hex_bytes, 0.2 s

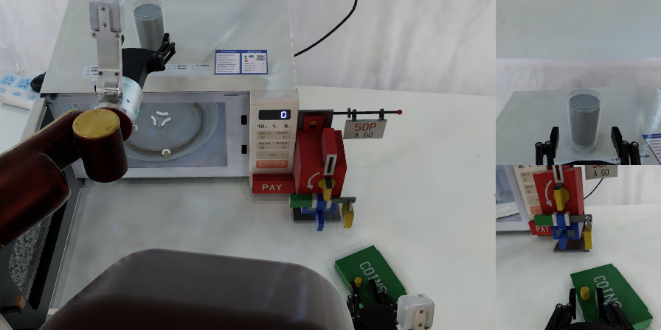R 196 894 457, -19 19 96, 98 8 17, 25. L -175 614 770, 7 12 99, 100 0 -7, 70. Camera 939, 0 78 63, 100 0 0

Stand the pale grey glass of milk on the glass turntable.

8FB7EE7298F881477DA2C8047F98C180080080001A
